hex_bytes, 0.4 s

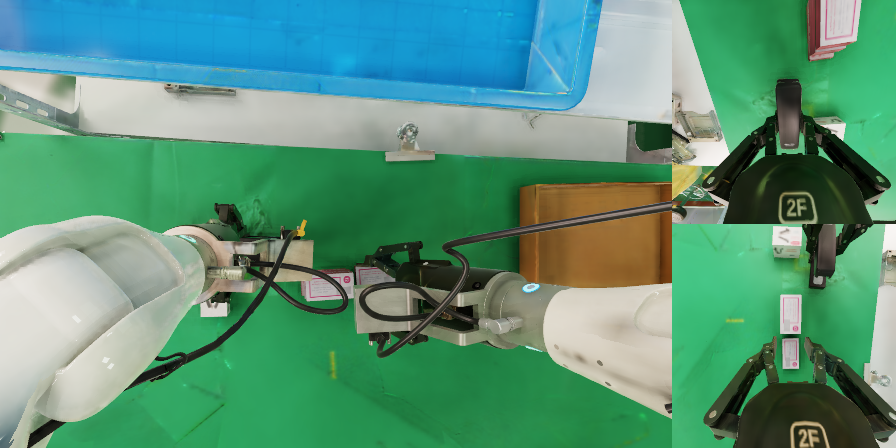R 97 615 -90, -42 91 -2, -6 -1 100, 49. L -78 645 -40, 8 100 0, -4 1 -100, 33. Camera 679, 9 100 -1, 100 -9 0

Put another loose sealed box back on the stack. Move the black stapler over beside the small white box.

6B18017F08007FF8287B98667FB88E8288307A2C41
